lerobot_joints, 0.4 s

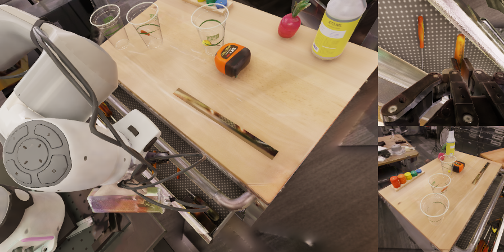R joints -101 -84 99 -165 111 85 -132, 309 -102 -43, 22 22 -95, -69 72 1, 10. Camera 320 -372 451, 20 46 -86, 71 -68 -20
{"j1.pos": -101.3, "j2.pos": -84.0, "j3.pos": 98.8, "j4.pos": -165.2, "j5.pos": 110.7, "j6.pos": 85.4, "j7.pos": -131.7, "grip.pos": 12}

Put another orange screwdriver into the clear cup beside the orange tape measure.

{"j1.pos": -93.8, "j2.pos": -88.1, "j3.pos": 91.4, "j4.pos": -161.8, "j5.pos": 92.3, "j6.pos": 89.2, "j7.pos": -146.9, "grip.pos": 0}
